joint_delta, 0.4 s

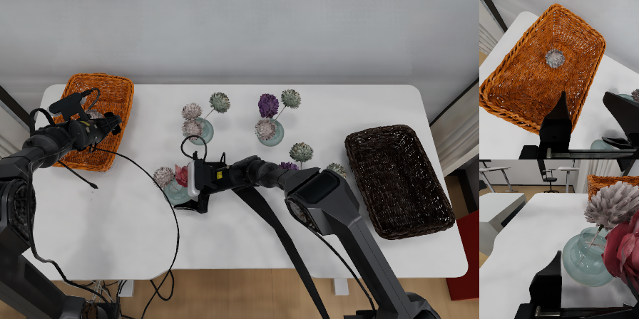R joints 35 152 -96 -83 -48 41, 320 164 30, -9 88 -47, 99 11 0, 80. L joints 7 106 -59 -8 10 -13, 443 355 137, 57 4 -82, 39 -89 23, 69. Camera 3 5 907, 43 0 -90, 2 -100 1

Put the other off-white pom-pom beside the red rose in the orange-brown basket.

R500500500500500500489 L446422616473443412501
